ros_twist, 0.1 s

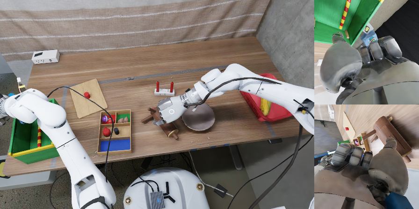R 479 -13 105, 55 25 -80, 29 -95 -10, 68, tips -58 -124 235, -55 -205 236, -20 -142 134, 1 -143 131, 21 -149 124. L 532 565 193, -1 14 -99, 11 98 14, 70, tips -74 126 220, -75 210 220, -32 149 122, -11 150 120, 9 156 113. Camera 68 86 850, 53 -10 -84, -18 -98 0

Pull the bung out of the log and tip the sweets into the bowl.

right_twist: {linear: {x: -0.013, y: -0.036, z: -0.030}, angular: {x: -0.06, y: -0.13, z: 0.15}}
right_gripper: {position: 0.072}
right_thumb: {thumb_x: 0.000, thumb_y: 0.000, thumb_z: 0.000}
right_index: {index_x: 0.000, index_y: 0.000, index_z: 0.000}
right_middle: {middle_x: 0.000, middle_y: 0.000, middle_z: 0.000}
right_ring: {ring_x: 0.000, ring_y: 0.000, ring_z: 0.000}
right_little: {little_x: 0.000, little_y: 0.000, little_z: 0.000}
left_twist: {linear: {x: 0.000, y: 0.000, z: 0.000}, angular: {x: 0.00, y: 0.00, z: 0.00}}
left_gripper: {position: 0.072}
left_thumb: {thumb_x: 0.000, thumb_y: 0.000, thumb_z: 0.000}
left_index: {index_x: 0.000, index_y: 0.000, index_z: 0.000}
left_middle: {middle_x: 0.000, middle_y: 0.000, middle_z: 0.000}
left_ring: {ring_x: 0.000, ring_y: 0.000, ring_z: 0.000}
left_little: {little_x: 0.000, little_y: 0.000, little_z: 0.000}
